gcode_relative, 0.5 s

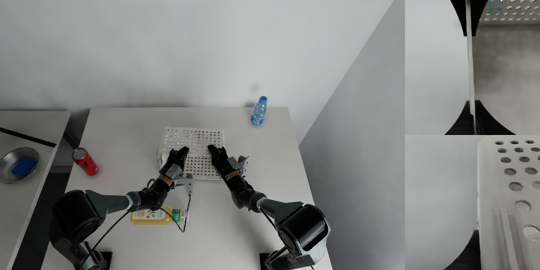R 370 -86 173, 88 45 -14, -15 0 -99, 3. L 359 13 175, 87 -48 -13, -15 0 -99, 3. Camera -99 -42 959, 56 -1 -83, 0 -100 2

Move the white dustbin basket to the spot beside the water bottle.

T1 G91 G1 X-0.9 Y-0.7 Z-2.2 A0.3 B-0.4 C0.8 S0.0
T2 G91 G1 X-2.4 Y-0.1 Z-2.9 A0.2 B-0.3 C0.3 S0.0
